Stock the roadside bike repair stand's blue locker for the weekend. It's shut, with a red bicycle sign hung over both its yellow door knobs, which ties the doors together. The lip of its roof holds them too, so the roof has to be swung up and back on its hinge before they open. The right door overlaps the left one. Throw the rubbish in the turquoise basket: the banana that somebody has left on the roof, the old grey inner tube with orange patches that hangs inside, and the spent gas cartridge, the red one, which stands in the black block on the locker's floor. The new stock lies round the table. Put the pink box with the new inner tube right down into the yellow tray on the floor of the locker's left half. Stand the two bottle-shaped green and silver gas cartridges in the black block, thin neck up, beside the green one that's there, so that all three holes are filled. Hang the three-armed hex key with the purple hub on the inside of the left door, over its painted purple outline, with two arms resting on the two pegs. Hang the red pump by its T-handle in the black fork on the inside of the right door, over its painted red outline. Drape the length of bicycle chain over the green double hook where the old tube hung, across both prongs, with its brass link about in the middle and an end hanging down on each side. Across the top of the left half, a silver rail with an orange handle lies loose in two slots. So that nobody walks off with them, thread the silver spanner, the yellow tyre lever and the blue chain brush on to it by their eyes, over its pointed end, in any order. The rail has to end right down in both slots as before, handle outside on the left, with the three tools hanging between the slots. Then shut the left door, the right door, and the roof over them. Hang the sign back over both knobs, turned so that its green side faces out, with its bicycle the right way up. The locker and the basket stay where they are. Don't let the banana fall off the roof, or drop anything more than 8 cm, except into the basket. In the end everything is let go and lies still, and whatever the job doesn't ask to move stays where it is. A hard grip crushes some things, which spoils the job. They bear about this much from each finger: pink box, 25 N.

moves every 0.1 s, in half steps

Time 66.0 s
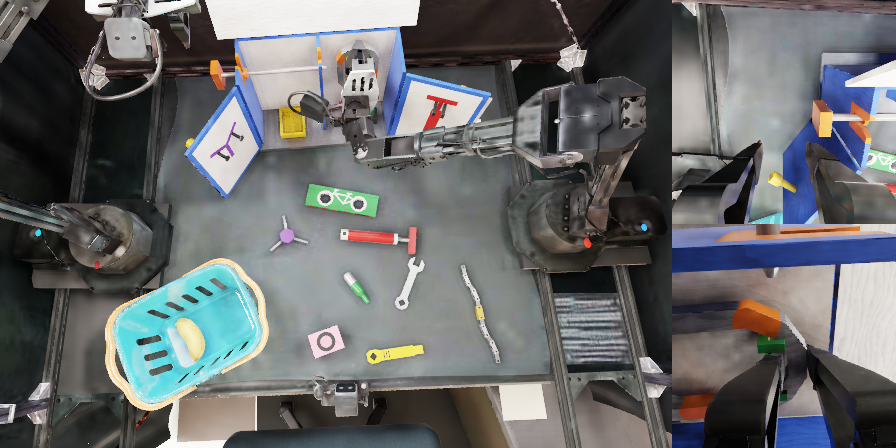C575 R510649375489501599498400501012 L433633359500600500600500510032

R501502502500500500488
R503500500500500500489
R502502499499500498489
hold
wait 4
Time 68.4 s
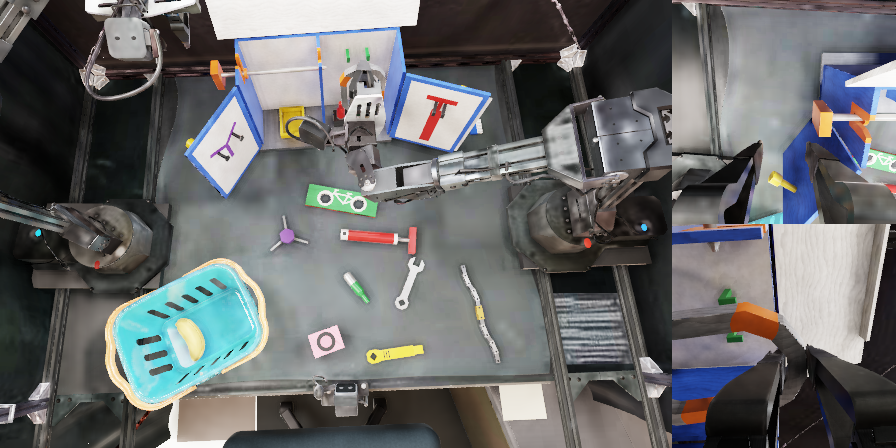C575 R511639356489503599499400503011 L433633359500600500600500510032

R478496424479486512490
R467496423479486515490
R458496425476486518490
R458496431477486516490
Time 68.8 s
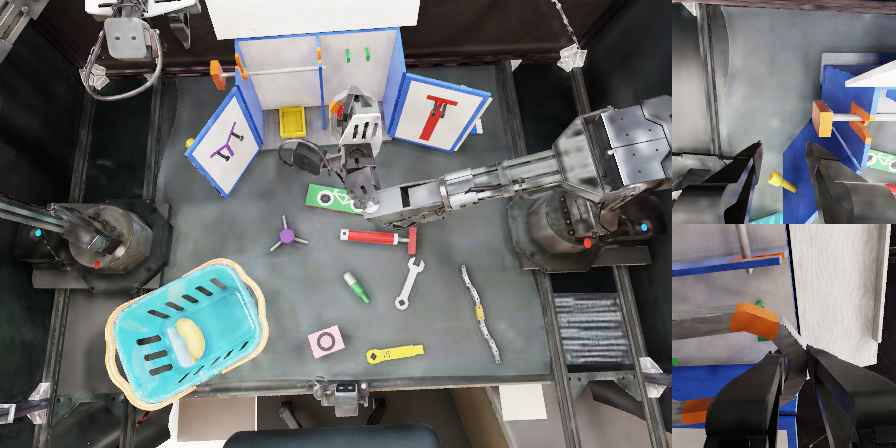C575 R506640342480517597506402518011 L433633359500600500600500510032

R454496429476486518490
R450496424474486519490
R452498430477486516490
R448502429477486516490
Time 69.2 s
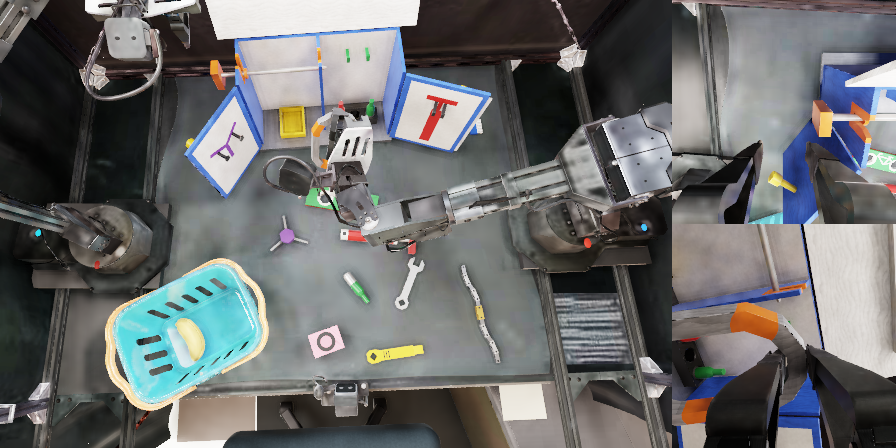C575 R499639331471528591513407533011 L433633359500600500600500510032

R445508428474486516490
R445508431477486516490
R444512430476486515490
R441512427474484516490
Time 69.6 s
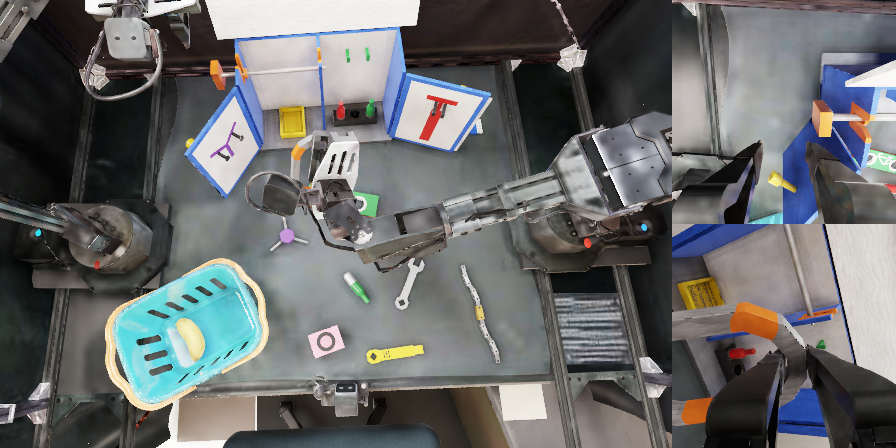C575 R492640322463537585518413546011 L433633359500600500600500510032

R445510431477484516490
R444512430477486516490
R441512427474486516490
R444510430476486515490
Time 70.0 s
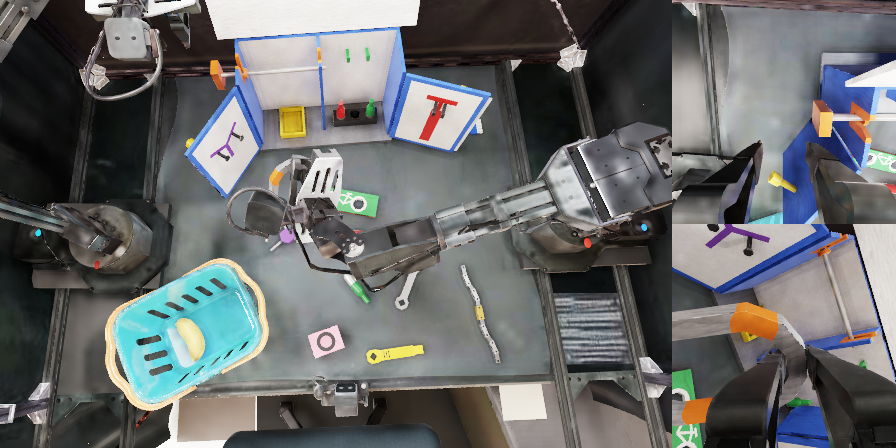C575 R482642310452546575522424561011 L433633359500600500600500510032

R444510427476484515490
R441510427474484516490
R444512430477486516490
R444512427476486518490
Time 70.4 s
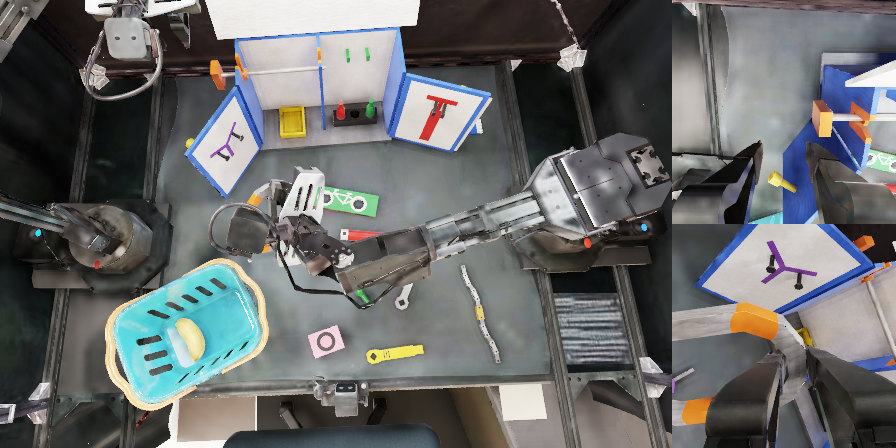C575 R473643300443551564523435573011 L433633359500600500600500510032

R442512424474484516490
R445510428476484515490
R444510427474486516490
R440512425473486517490
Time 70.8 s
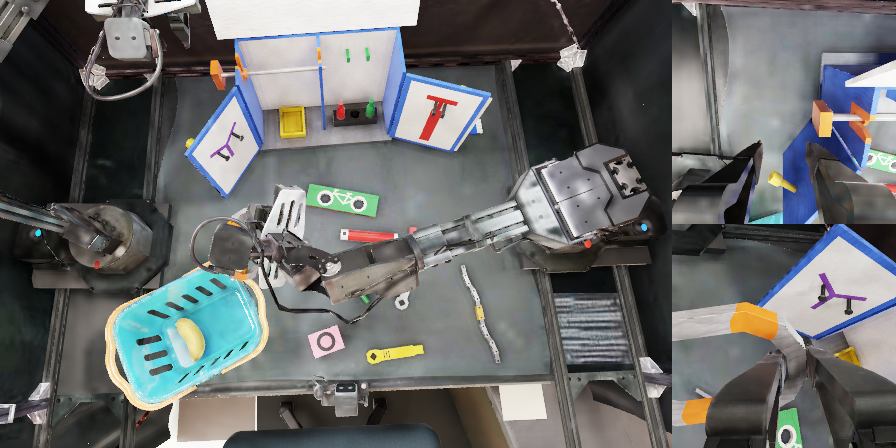C575 R465645291435555553522447582011 L433633359500600500600500510032

R445512428476486518490
R444512427476484518490
R443514425474484516490
R445512428474484516490
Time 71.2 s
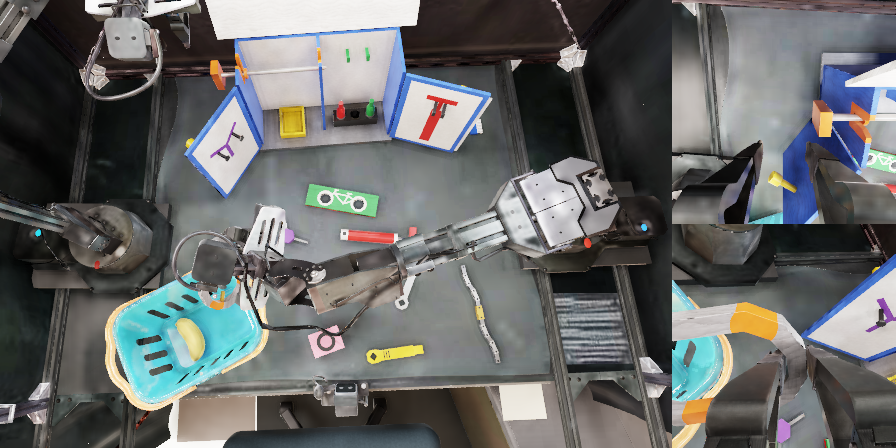C575 R454648280426555538520463591011 L433633359500600500600500510032

R447514427474484516490
R443514425473484517490
R448514429476486518490
R448522431476486518490
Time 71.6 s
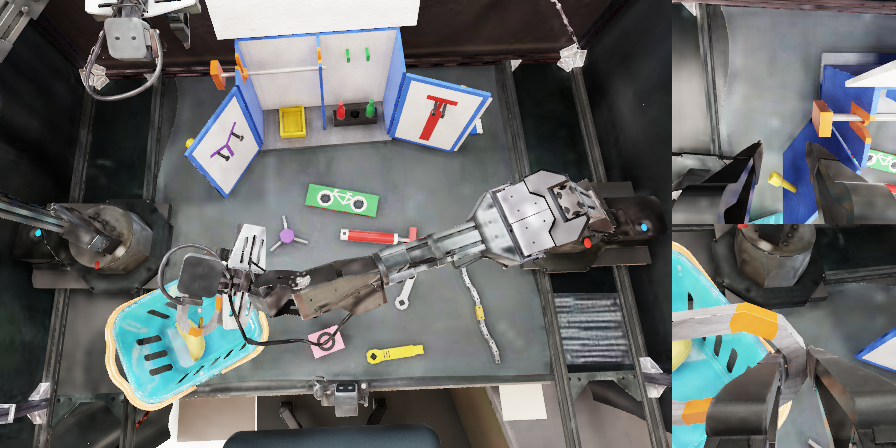C575 R445652270419553525516479596011 L433633359500600500600500510032

R449524433474484516490
R453526438476484515490
R470510458482490513490
R481514474488494510490
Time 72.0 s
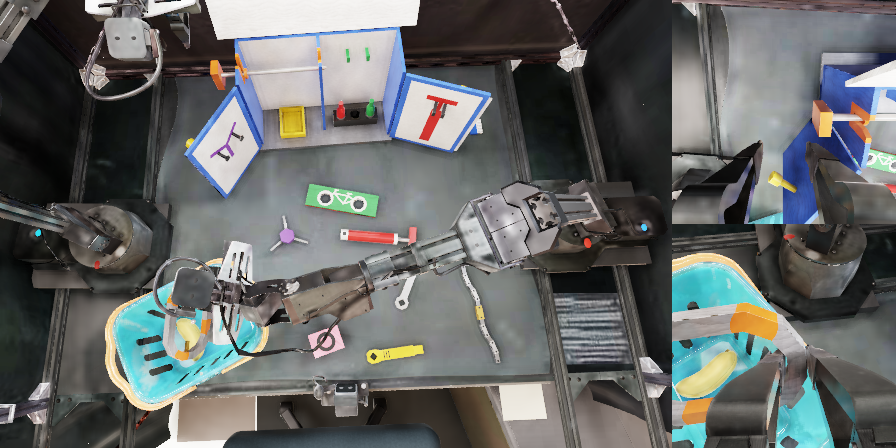C575 R439657262414549513510491599011 L433633359500600500600500510032

R487518482491496508490
R491528486494496505490
R495534491497496503490
R496532493
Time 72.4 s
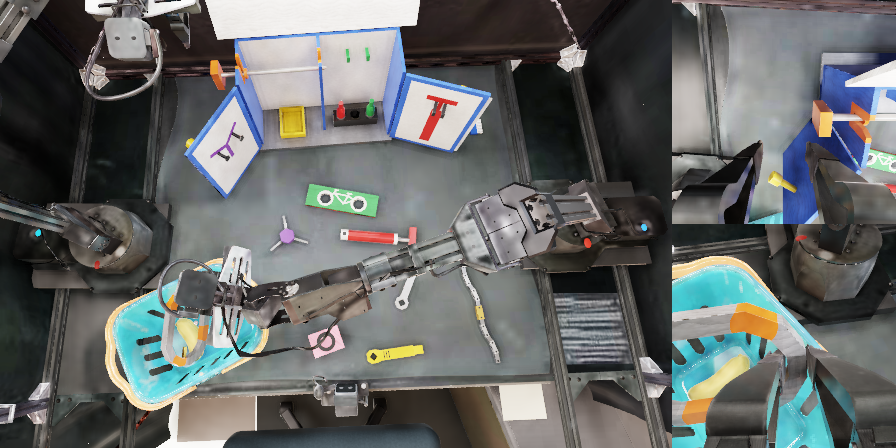C575 R438660260412547510509495599011 L433633359500600500600500510032

R496526495498496501490
R496524493497496503490
R496520495
R496524495
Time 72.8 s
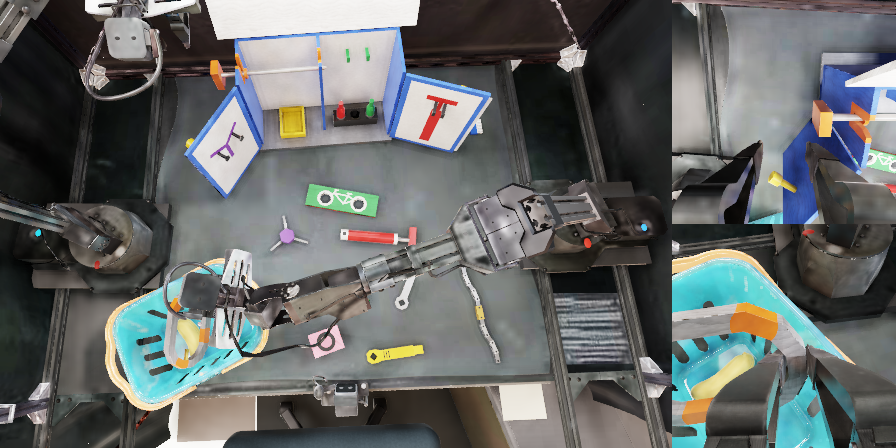C575 R437663259412546508508497600011 L433633359500600500600500510032

R497520497498498501490
R499514498
R499510498
R500506500
